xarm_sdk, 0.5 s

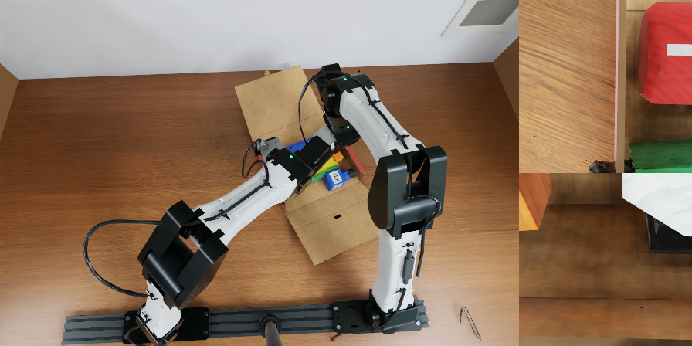R 451 -232 79, 10 -37 -92, 94 33 -4, 0. L 342 -20 76, 39 17 -90, 35 -94 -2, 2. Camera 68 20 797, 37 -1 -93, -4 -100 -1
right.set_servo_cartesian([451.2, -232.3, 79.0, -177.7, 22.6, 110.3])
right.set_gripper_position(0)
left.set_servo_cartesian([341.6, -20.1, 76.0, -178.6, -25.4, 20.1])
left.set_gripper_position(20)

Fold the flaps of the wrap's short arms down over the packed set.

right.set_servo_cartesian([453.9, -211.7, 92.1, -180.7, 18.9, 110.4])
left.set_servo_cartesian([343.4, -22.0, 77.0, -180.0, -25.3, 20.6])
left.set_gripper_position(0)
